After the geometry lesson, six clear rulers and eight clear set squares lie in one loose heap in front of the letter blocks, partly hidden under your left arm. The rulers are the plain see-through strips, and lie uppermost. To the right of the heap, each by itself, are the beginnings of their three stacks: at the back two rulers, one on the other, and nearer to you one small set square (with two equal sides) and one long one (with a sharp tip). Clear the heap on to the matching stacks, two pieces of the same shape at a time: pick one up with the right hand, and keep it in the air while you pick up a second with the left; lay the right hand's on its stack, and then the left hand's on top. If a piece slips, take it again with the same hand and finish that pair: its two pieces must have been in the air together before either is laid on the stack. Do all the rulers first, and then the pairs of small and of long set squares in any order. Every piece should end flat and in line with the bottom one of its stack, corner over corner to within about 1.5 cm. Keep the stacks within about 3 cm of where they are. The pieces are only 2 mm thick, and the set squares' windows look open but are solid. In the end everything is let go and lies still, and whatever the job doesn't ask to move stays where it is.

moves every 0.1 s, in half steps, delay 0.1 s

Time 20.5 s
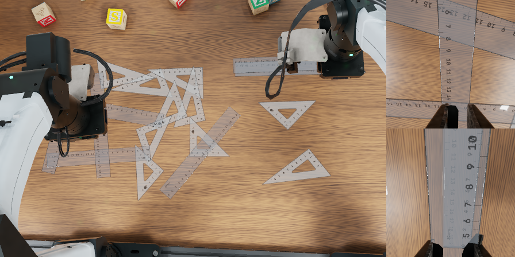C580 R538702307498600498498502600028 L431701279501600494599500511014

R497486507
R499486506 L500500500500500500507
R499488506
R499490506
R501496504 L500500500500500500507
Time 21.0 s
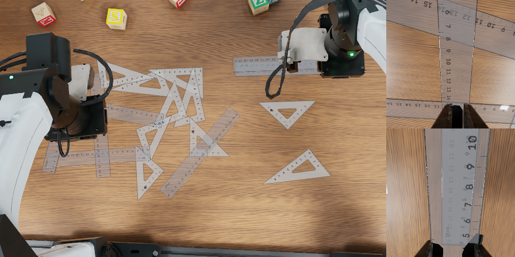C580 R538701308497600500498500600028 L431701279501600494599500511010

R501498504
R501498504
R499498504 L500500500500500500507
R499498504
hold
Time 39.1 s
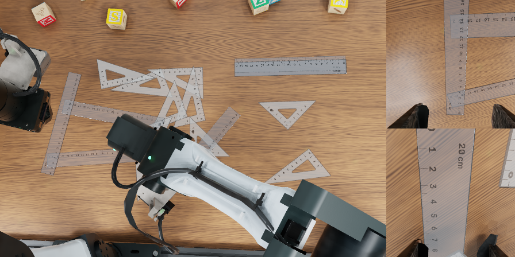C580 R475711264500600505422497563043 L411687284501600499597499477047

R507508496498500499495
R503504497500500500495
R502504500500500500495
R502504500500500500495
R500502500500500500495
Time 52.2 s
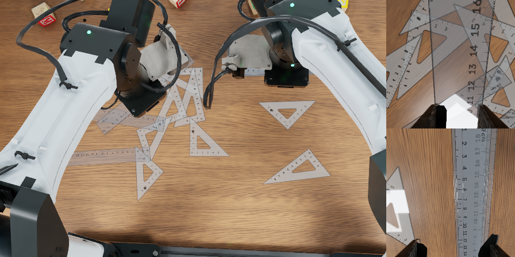C580 R518696301498600502509498600046 L458695294500600500562500422027

R553460366510584533500 L608508522498532499500
R548478380506578527500 L625512526498536500500
R543486395506572525500 L632512527498540500500
R530490427505560521500 L637510531498542499500
R524494443504548516500 L635512532498542499500
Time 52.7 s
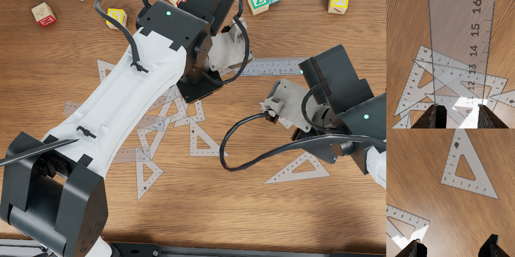C580 R528690276486598514551495586046 L483694300501600501541501409027

R511494469503532512500 L635512532498544499500
R507496484500522508500 L637514531500546498500
R503496495501514506500 L621514527500542498500
R501498496501510504500 L604516523498538499500
R501498494501506504500 L574516518498530499500
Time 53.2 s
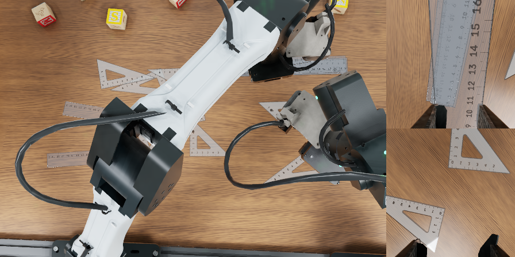C580 R530690272484597518564496577046 L512694307502600502515501401027

R503498495501506504500 L555518516498524499500
R501496496 L528516506496516499500
R500496498 L515518503496510499500
L505518497496508501500
L503518495496506501500
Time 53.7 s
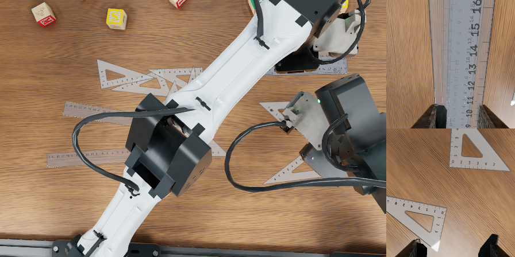C580 R530689271483597519566497575046 L521694310503600502504502400027

L501520496494506501500
L501520496494504501500
L501518496494504501500
L501512496
hold
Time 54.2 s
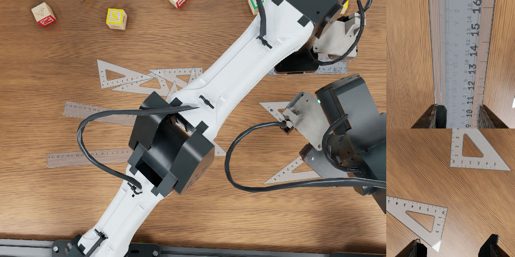C580 R530690271483597519566497575046 L521696309501600501502501400027

L502498500
hold
hold
hold
hold
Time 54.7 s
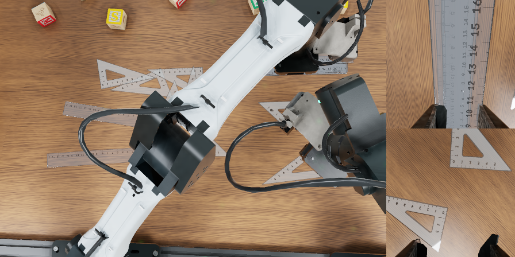C580 R530690271483597519566497575046 L521696309502600500501500400027

L500518500
L500538498
L497554495
L493552489
L494536493
L494528493
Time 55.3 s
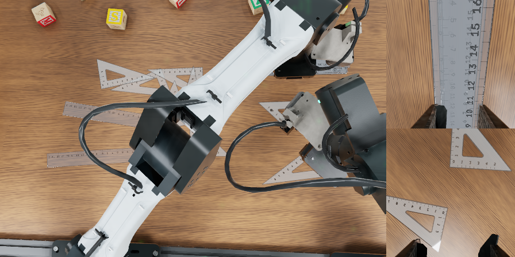C580 R530690271483597519566497575046 L521705309502600499501499400027

L494516493
L497506495
L497498497
L497498497
L497498497
L497498497
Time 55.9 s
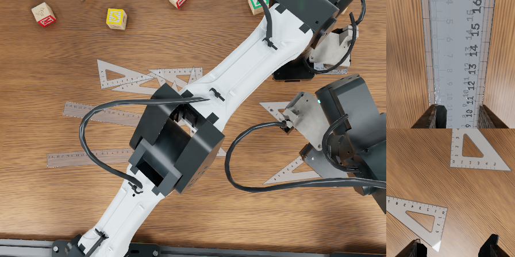C580 R530690271483597519566497575046 L521708309501600499501499400027

L497492497502500500514
L500488500502500500513
L502478501502500500507
L502470501
L500450500
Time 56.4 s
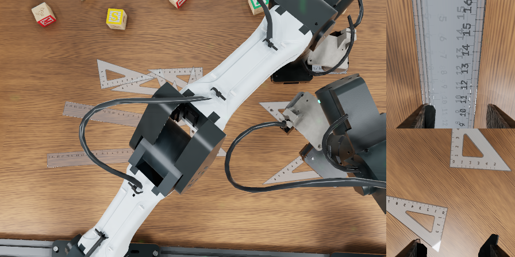C580 R530690271483597519566497575046 L520709308500600498501498400040

L500432498505500497500
L477414506507500494508
L454402515511500493508
R474498504500494500500 L404408519507498496500
R447496508500490498500 L359428521
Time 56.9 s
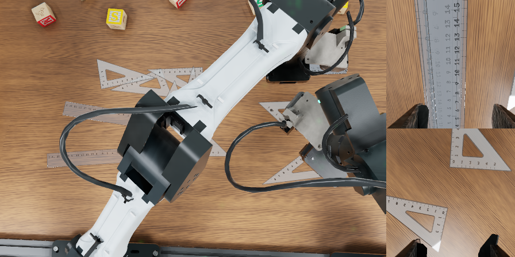C580 R530689271482597519566497575046 L517698306501600499500499400047

R405492516500484498500 L331450525
R375484529502482500500 L331460523500500502500
R354476536504482501500 L338466520
R348476536504482499500 L342466519504504501500
R344478535504482499500 L340470519502506501500
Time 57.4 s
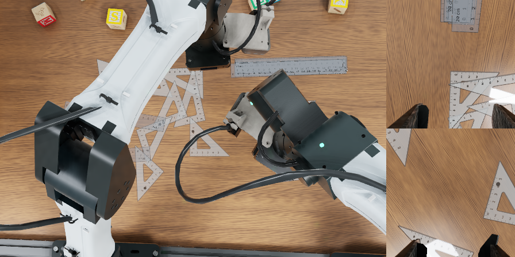C580 R508689273479597514551499586046 L483688310500600498506498400047

R345482532503482497500 L338474520502506501500
R349486529501480498500 L335478516500508502500
R347486530503478497500 L336480512500508502500
R344488528503478497500 L336482510500508502500
R342488527503474497500 L337484506498510500500
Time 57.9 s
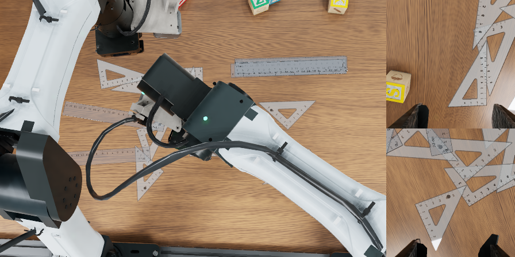C580 R476685279477597511536498593046 L449683315501600501510500400047

R359492523503476497500 L357488505498510500500
R377496521504478499500 L378486512502510500500
R411498515504482499500 L411490517502510500500
R431502512504486499500 L433500514498510500500
R460506505501490498500 L463510511496508499500
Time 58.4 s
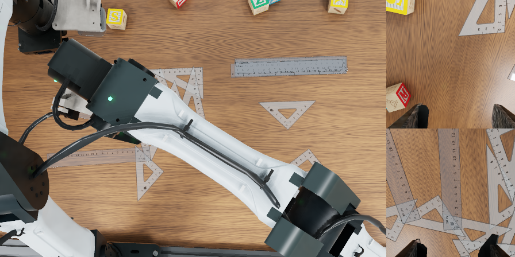C580 R451683283477597508522497597046 L423680316500600502509502400047

R476510504 L481516507494506499500
R489512498 L489514505494504499500
R491510496 L489512507
R493514496 L489512507
R493516496 L489514507
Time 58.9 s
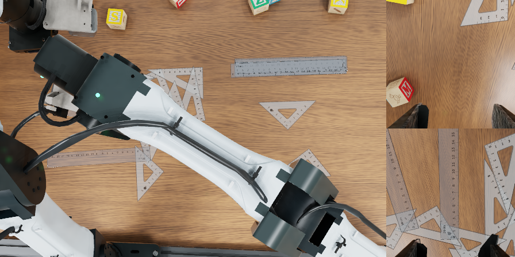C580 R447682284476597509520496598046 L421680316500600502506502400047

R495516495 L490512502
R497508497 L494506501
hold
R500496502
hold
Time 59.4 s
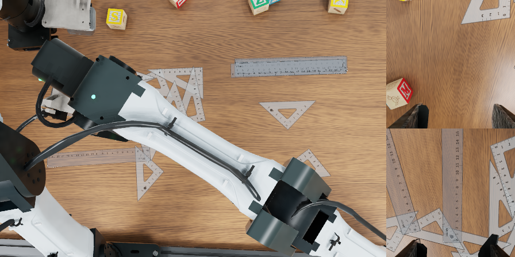C580 R447684284477597507519497598046 L419681317500600500506500400047

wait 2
R497524503
R489550507502498500500
R489588507
R491612504499496496500
R500612498496496493500
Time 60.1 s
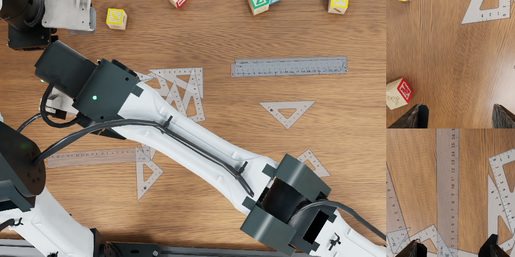C580 R443691286474596510518495598046 L419681317500600500506500400047

R505602495496496491500
R509582494496498493500
R507568496497500495500
R509556496
R509548496
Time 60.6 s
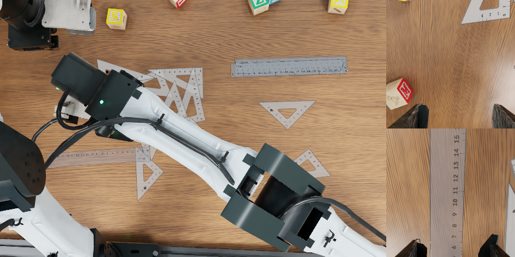C580 R443706286475597509517495599046 L419681317500600500506500400047

R511540495
R509530496
R509524496497500497495
R509524496497500497495
R509524496497500497495
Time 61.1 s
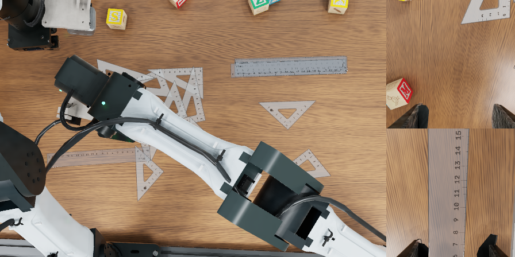C580 R443708286476597508517496599043 L419681317500600500506500400047

R507520496497500497495
R505516497499500496495
R504512499500500498495
R504508499500500498495
R502504500500500498495
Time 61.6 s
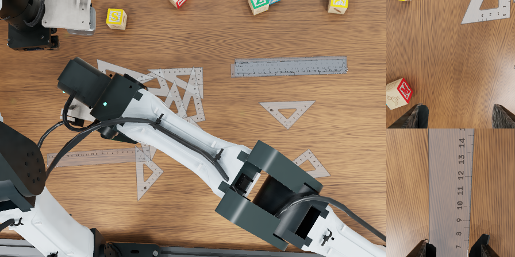C580 R444711285477597508516496599035 L419681317500600500506500400047

R500502500500500500495
R500498502500500500495
R500498502500500500495
R500498502500500500495
R500498502500500500495
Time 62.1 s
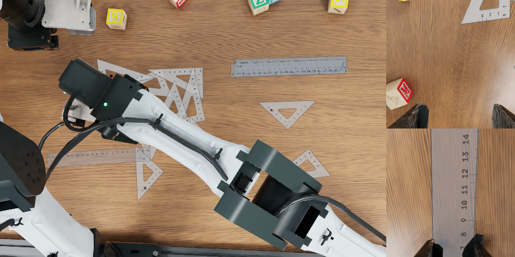C580 R444711285478597507516496599027 L419681317500600500506500400047

R500496502500500500495
R495490503500500500507
R489484507
R487470507
R489460507
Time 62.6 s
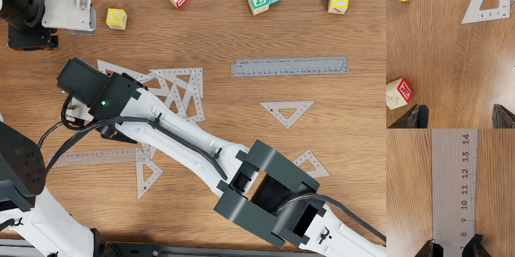C580 R444711285479598506516497599027 L419681317500600500506500400047

R491438504
R489420505504500507500
R515416513504498507500
R542414521504498507500
R592416532504494507500
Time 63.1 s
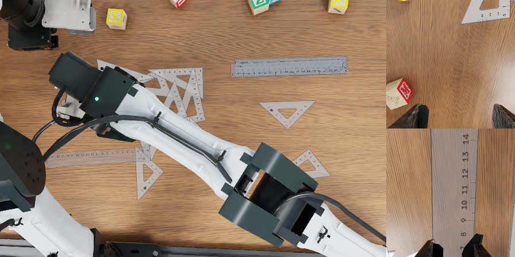C580 R445705285481598505515498599027 L419681317500600500506500400047

R628408546505492511500
R645416558508490515500 L503506477
R649430555508486515500 L507510453
R648448543505482511500 L516516412
R645460538504480509500 L521504390
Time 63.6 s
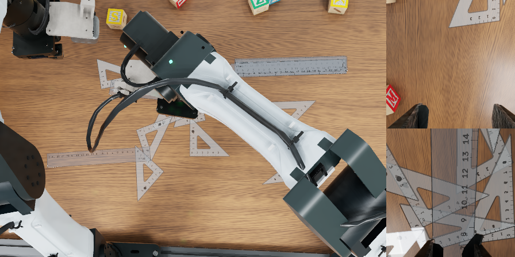C580 R474697294481598504514498599027 L420685312501600496506496400047

R643462538505480511500 L524496373508500500500
R641462541507480513500 L526502366508500500500
R642462543507480513500 L527514362506500501500
R642464543509480512500 L527520360
R623468535509480512500 L523520378
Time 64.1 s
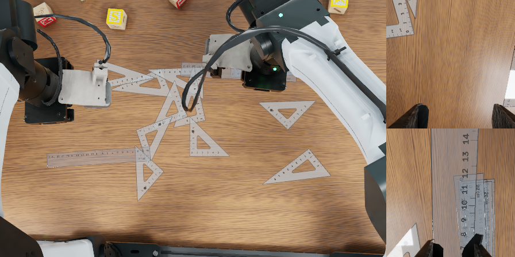C580 R508697304480598502508500600027 L425688285501600497506497400047

R606468524509480510500 L521518396
R573468514506480509500 L515516425
R551468508506484509500 L511514442
R522466505509488510500 L507510468
R503466505509492510500 L504508481
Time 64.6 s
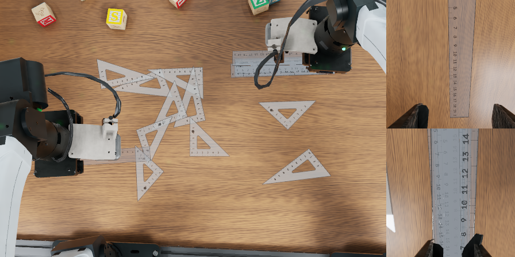C580 R528697309478598500502500600027 L429690268501600498506498400047

R497466503508494508500 L504506489
R494468501508498506500 L502506489
R496468501506500507500 L502506489
R496468501506500507500 L502506489
R497470503506500507500 L503504493
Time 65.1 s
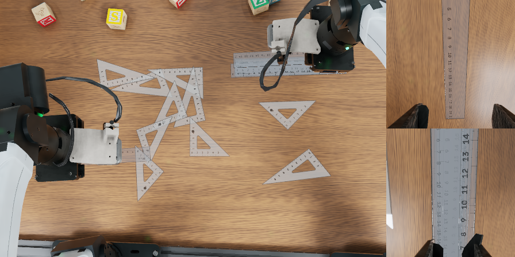C580 R528696309476597500498499600027 L429691266501600498506498400047

R497476503505500505500
R499488502
hold
hold
hold
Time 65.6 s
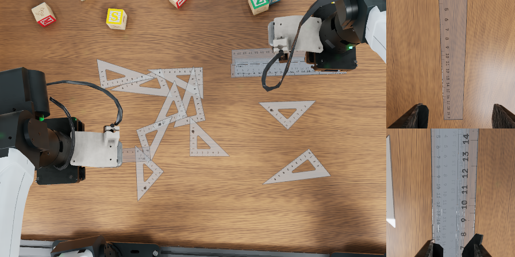C580 R528693309474597502498497600027 L429691266500600499506499400047

L500520502
L500542502
L501568498
L503584495
L504580491491502498500
L503568487491502498500
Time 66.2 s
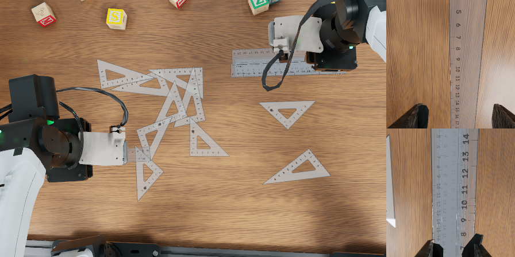C580 R528693309474597502498497600027 L429702268500600503506503400047

L504554489494502499500
L504550491494502499500
L504542491491502498500
L504534491491502498500
L502520491494502499500
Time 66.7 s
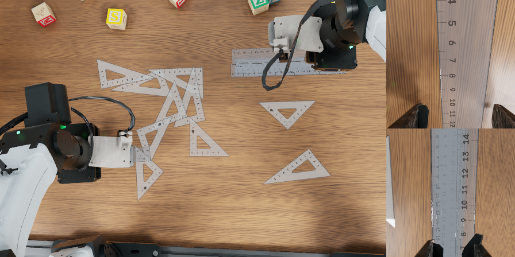C580 R528692309474597503498497600027 L429712267500600502506502400047

L503512493
L503508493
L503508493
L503508493496502499495
L503508493496502499495
L503508493496502499495
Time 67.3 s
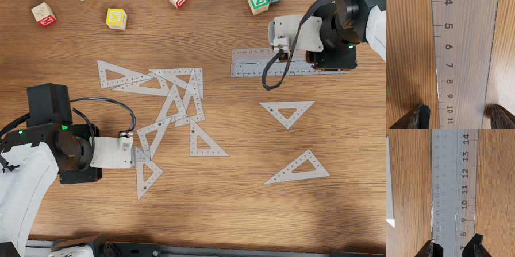C580 R528692309474597503498497600027 L429713267500600501506501400043

L503508495496502499495
L503508495496502499495
L503508497496502499495
L501508498498502499495
L502508500498502499495
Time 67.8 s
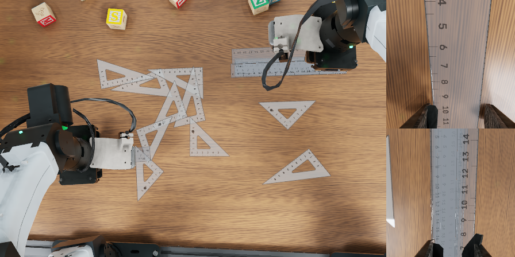C580 R528692309474597503498497600027 L429713266500600500506500400036

L502508500498502499495
L502508501498502499495
L502508501498502499495
L502508501500502498495
L503506503500502500495
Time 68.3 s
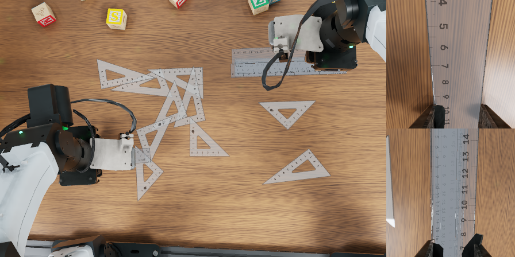C580 R528692309474597503498497600027 L429713265500600500506500400028

L503506503500502500495
L502506501500500498495
L500506502500500498495
L503506503500502498507
L503506503
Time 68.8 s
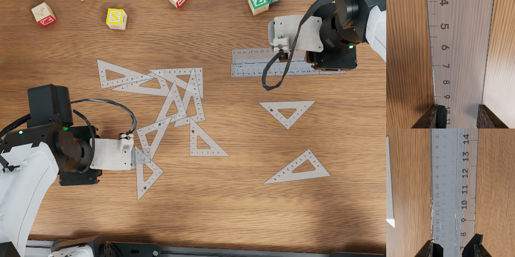C580 R528692309474597503498497600027 L429713265500600500506500400027

L503506503
L503506503
L503506503
L503506503
L503506503
L503506503
L500498502
L500488500
L500476502
L499464506
L499440513
L497422523508500500500
